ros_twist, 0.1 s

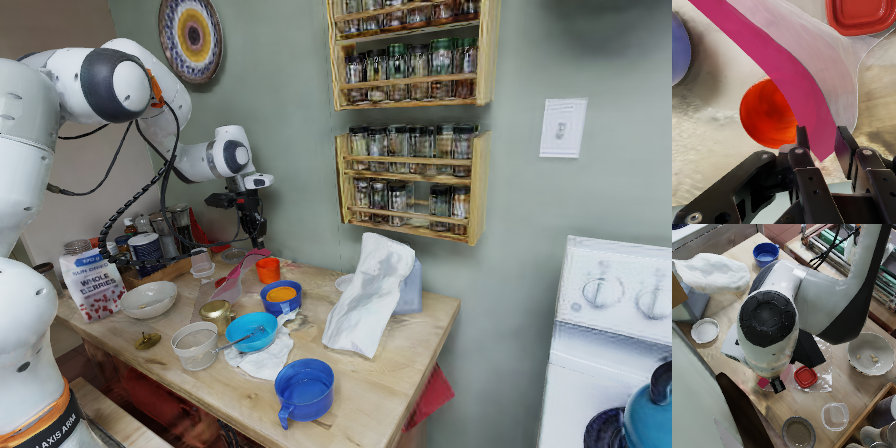R 628 159 106, -2 -12 -99, 28 95 -12, 25. Camera -69 -608 546, 77 53 -37, 54 -84 -8

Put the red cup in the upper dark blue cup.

twist: {linear: {x: -0.006, y: 0.000, z: 0.000}, angular: {x: -0.01, y: 0.00, z: -0.04}}
gripper: {position: 0.026}
